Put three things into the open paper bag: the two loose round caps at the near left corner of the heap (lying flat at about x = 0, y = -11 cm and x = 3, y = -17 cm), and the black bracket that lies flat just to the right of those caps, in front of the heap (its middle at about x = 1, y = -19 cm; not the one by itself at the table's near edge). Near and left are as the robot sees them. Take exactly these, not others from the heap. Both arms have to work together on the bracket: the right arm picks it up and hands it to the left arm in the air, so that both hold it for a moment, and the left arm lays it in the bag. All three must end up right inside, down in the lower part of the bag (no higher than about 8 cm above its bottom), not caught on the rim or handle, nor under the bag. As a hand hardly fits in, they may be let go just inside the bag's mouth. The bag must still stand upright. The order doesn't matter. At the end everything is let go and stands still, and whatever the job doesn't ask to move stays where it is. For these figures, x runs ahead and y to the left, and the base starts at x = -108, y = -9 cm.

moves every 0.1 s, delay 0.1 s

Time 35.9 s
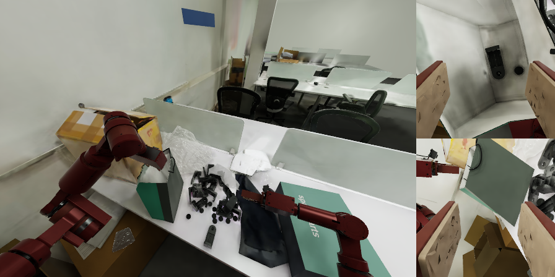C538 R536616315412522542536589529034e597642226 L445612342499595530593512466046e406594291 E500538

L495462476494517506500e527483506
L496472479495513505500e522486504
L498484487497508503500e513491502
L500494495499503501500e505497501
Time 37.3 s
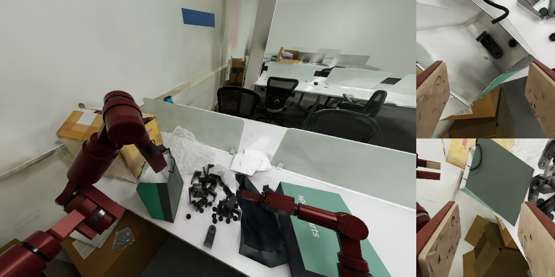C538 R536616315412522542536589529034e597642226 L455604335498597525567520429046e416587294 E500538

L543555493495522504500e497504498
L540563487493522503500e497505497
L534568482492520502500e497506497
L527570477491517501500e498506497
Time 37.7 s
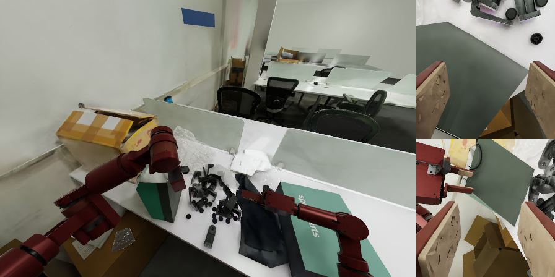C538 R536616315412522542536589529034e597642226 L473629331500599517538516409046e415589293 E500538

L519568475491514501500e499506497
L512561476491511501500e500506497
L506552479493508500500e500505497
L503538484495505499500e498505498
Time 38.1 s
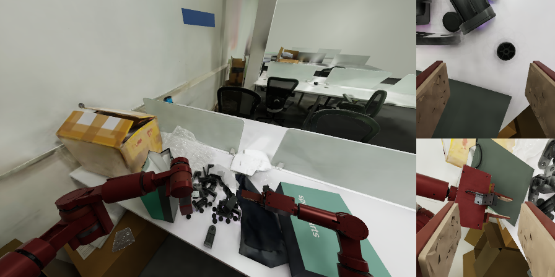C538 R536616315412522542536589529034e597642226 L481656320500600504519504402046e415591292 E500538

L501522491497503500500e500503499
L500508496e501501499
hold
hold
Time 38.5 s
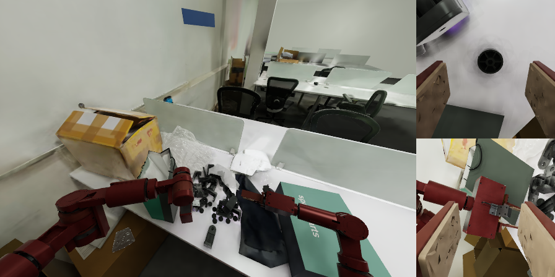C538 R536616315412522542536589529034e597642226 L481665317500600500515500401046e414592291 E500538

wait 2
L499505499499500500493
L499511498499500500493
L499513498500500500492
L499512499500500500493
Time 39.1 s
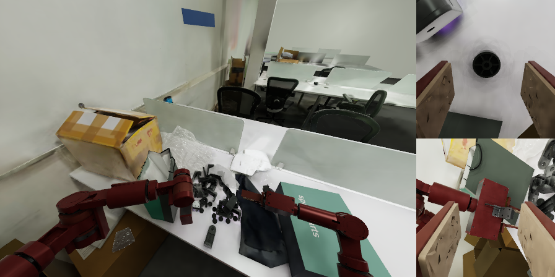C538 R536616315412522542536589529034e597642226 L481668316501600499515499401038e414593290 E500538

L499507499
L499507499
L500509500
L500508499
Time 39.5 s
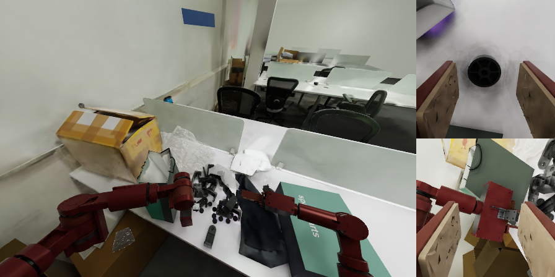C538 R536616315412522542536589529034e597642226 L481672316501600499515499401034e414595289 E500538

L500506500
L499507500
L499507500
L500506500
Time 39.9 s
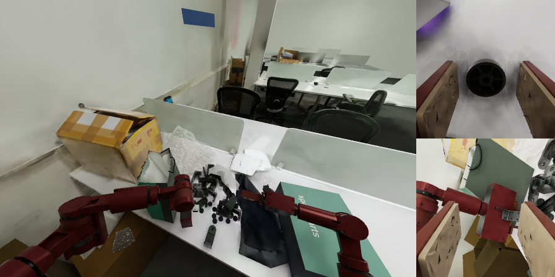C538 R536616315412522542536589529034e597642226 L480675316500600499515499401034e415597289 E500538

L500503500
hold
L500500500500500500466
L500500499500500500466
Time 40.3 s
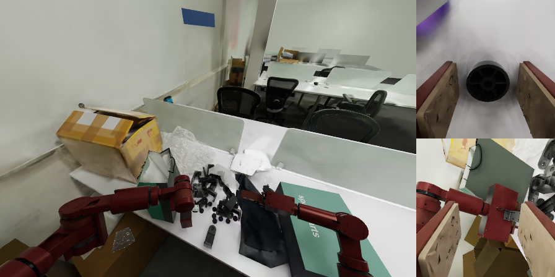C538 R536616315412522542536589529034e597642226 L480676316500600500515499401028e415597289 E500538

L500500499500500500479
L500500500500500500479
L500500500500500500479
L500494500
L500488500
L500486500
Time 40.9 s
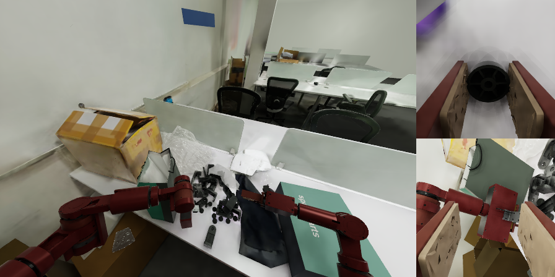C538 R536616315412522542536589529034e597642226 L480675316500600499515499401022e415597289 E500538

L500486500
L499492501e498492504
L500498501e499494503
hold
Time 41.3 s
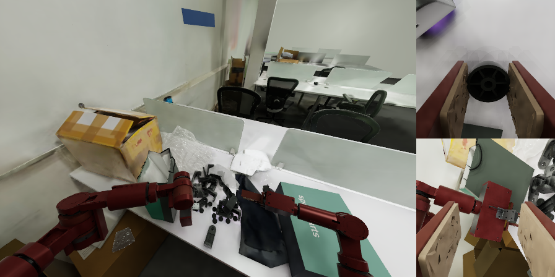C538 R536616315412522542536589529034e597642226 L481670316500600499515499401022e414594290 E500538

hold
hold
L497484512502501500490e497493504
L490444539508505500490e492474512
L480396564515509500490e485453519
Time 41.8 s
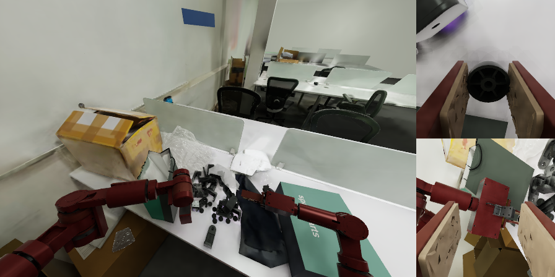C538 R536616315412522542536589529034e597642226 L480664320500600502513502401022e413590292 E500538

L472361570519510500490e481439520
L468353557520511500490e481436515
L469371536518510501490e483444509
L479418516511505501490e489464503
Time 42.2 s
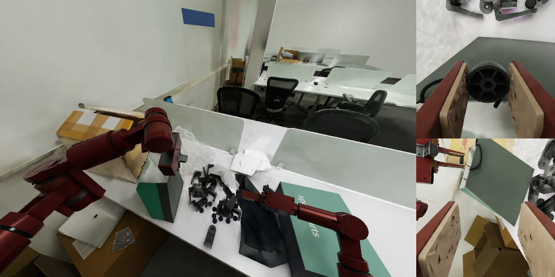C538 R536616315412522542536589529034e597642226 L468608345502596528496528404022e407568299 E500538

L492467506505501500490e496485501
L499494501
hold
hold
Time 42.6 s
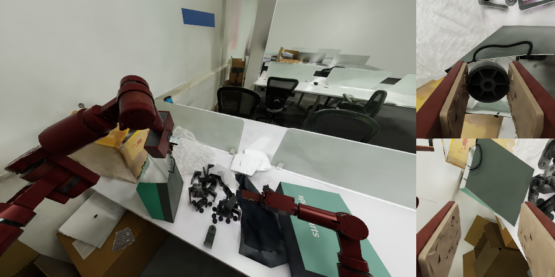C538 R536616315412522542536589529034e597642226 L464594348503594535494535407022e404561299 E500538

hold
L489525501493497500490e494511499
L464580499479490499490e483536496
L446618489470484499490e475554491
L453599483475486500490e480545490
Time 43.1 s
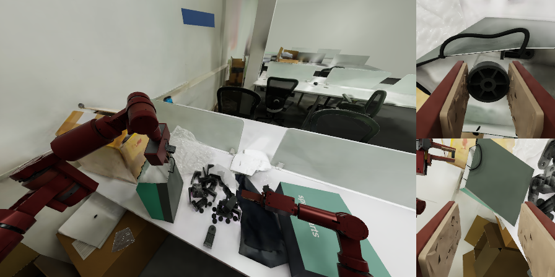C538 R536616315412522542536589529034e597642226 L454616348501599516503516401022e400568298 E500538

L479543490489494500490e492520495
L497507498
hold
hold
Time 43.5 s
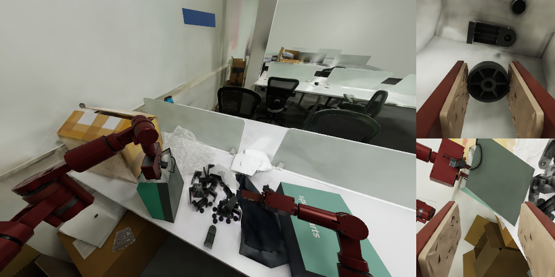C538 R536616315412522542536589529034e597642226 L445634344500600500512500401022e396578296 E500538

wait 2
L500500500500500500515
L500499500500500500515
L500499500500500500507
hold
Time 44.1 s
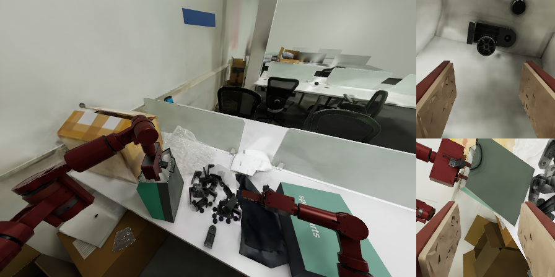C538 R536616315412522542536589529034e597642226 L445634344500600500512500401038e396578296 E500538

hold
hold
hold
L509481501501506499500e503489503
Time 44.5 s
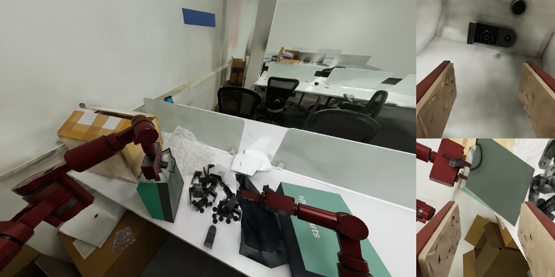C538 R536616315412522542536589529034e597642226 L445634344500600500512500401038e396576297 E500538

L528438502505520496500e511464508
L540409499508530494500e515446509
L532424496507524496500e513454506
L513466497504510499500e506479502
